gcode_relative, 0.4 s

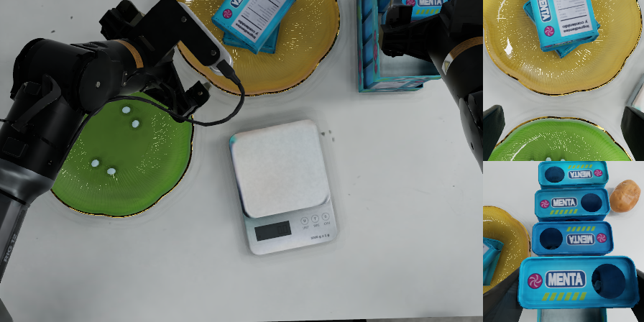R 454 -237 218, 63 -3 -78, -2 -100 2, 79. L 423 64 144, 23 -31 -92, -79 -62 1, 99. Camera 288 -29 805, 0 2 -100, -4 -100 -2

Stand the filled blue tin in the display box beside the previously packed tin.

T1 G91 G1 X-0.1 Y0.4 Z-9.4 A0.0 B0.0 C0.0 S73.2
T2 G91 G1 X0.0 Y0.0 Z0.0 A0.0 B0.0 C0.0 S99.8
